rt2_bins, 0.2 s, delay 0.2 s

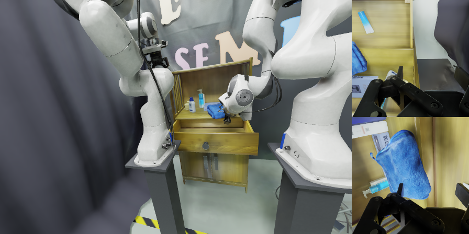R 351 -42 54, 85 18 -50, -52 14 -84, 88. L 342 382 371, 14 0 -99, 0 100 0, 88. Camera -524 -5 348, 89 33 -30, 30 -94 -14

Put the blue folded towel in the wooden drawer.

0 135 126 125 124 127 131 0 128 128 128 128 128 128 0
